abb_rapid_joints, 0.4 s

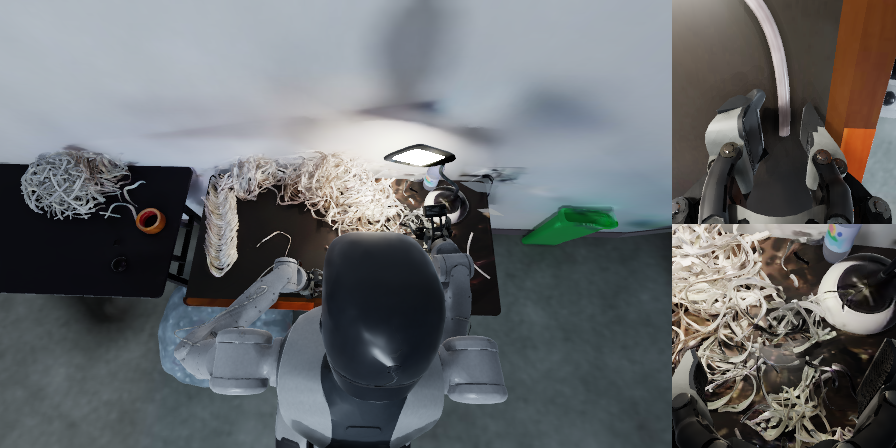R joints -90 -79 93 -127 -77 -2 63, 456 -252 214, 81 9 -58, 12 -99 1, 121. L joints 82 -51 -51 -110 68 -45 -58, 245 133 14, 2 -36 -93, -100 -5 0, 26. Camera 26 42 1253, 37 2 -93, 4 -100 -1
T_ROB_R: MoveAbsJ [-89.5,-78.8,93.2,-126.9,-77.3,-2.3,63.1], vmax, fine, tool0;
T_ROB_R: g_MoveTo 120.6;
T_ROB_L: MoveAbsJ [81.9,-51.1,-51.5,-110.3,67.8,-45.4,-57.6], vmax, fine, tool0;
T_ROB_L: g_MoveTo 26.1;

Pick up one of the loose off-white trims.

T_ROB_L: MoveAbsJ [79.9,-49.6,-48.6,-109.4,68.0,-44.1,-55.8], vmax, fine, tool0;
T_ROB_L: g_MoveTo 25.6;
